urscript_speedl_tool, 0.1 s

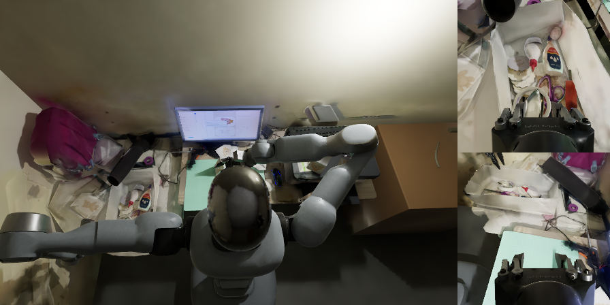R -62 1109 482, -68 74 2, -12 -14 98, 55. L -559 1240 265, 9 87 48, 98 0 -19, 45. Camera 1406, 0 88 47, 100 0 0

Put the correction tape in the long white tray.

speedl(in_tool([0.000, 0.000, 0.000, 0.00, 0.00, 0.00]), a=5) # right
rq_move(114) # right
speedl(in_tool([0.049, -0.010, -0.088, 0.04, -0.01, 0.01]), a=5) # left
rq_move(140) # left
